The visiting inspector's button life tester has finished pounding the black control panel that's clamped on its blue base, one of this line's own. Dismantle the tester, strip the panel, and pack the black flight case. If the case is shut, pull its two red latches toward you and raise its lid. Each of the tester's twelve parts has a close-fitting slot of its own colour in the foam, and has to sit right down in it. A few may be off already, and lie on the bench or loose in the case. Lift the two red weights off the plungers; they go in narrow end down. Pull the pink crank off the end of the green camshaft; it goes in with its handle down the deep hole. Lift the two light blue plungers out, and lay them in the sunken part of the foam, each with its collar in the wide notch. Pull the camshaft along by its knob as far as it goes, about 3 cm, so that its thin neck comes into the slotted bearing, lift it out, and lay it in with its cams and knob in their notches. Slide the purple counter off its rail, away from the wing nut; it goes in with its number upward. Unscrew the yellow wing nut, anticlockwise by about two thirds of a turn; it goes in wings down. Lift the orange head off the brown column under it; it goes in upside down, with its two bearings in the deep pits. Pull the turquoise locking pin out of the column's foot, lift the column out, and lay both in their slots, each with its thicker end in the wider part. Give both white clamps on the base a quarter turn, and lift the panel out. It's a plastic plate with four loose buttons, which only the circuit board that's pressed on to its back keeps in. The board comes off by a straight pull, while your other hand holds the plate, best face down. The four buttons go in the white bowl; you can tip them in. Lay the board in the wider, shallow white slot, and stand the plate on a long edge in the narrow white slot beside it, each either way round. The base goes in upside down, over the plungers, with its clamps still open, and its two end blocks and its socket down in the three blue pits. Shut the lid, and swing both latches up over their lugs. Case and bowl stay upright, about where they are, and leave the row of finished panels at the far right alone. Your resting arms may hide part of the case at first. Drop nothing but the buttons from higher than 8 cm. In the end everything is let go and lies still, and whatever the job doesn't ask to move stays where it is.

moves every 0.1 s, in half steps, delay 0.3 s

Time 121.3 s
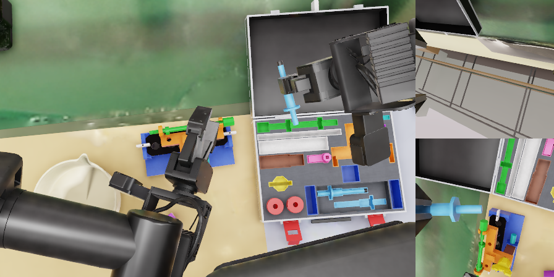C581 R536654300461591517413471460009e634576275 L501659289528517594476406524051e419609244

R540532455501478492492e520516476 L472520475478492496500
R542536452501476492492e520518474 L472524471476490496500
R543538450501476492492 L472522471476490494500
R525522468500488496492 L483514482486494497500
R527524468498488496492 L483514482486496497500
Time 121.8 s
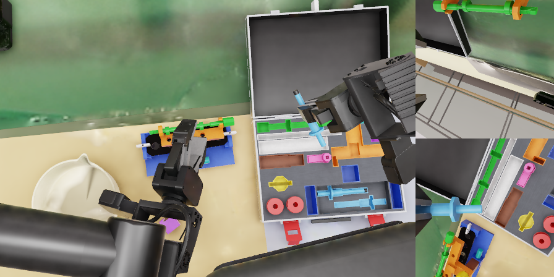C581 R546662290466593511422479441009e638577270 L494664283523535591470414540051e413608239

R536534459501480492492 L478522472480494496500
R545540448501476490492 L473526467476492496500
R527526464499486494492 L482516480486494497500
R527526464499486494492 L482516478486494497500
R536536459501478492492 L479526468478492496500
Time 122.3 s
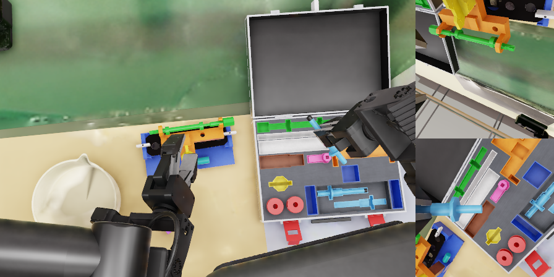C581 R555670281470595508433485428009e641579266 L490669276520549585464423553051e409607233

R543544448499476492492 L475530464476490496500
R525526464498486496492 L484516478486494497500
R525526462499486494492 L484520477484494497500
R534538459501478492492 L481528466478492494500
R541544449499476490492 L477530464478492494500
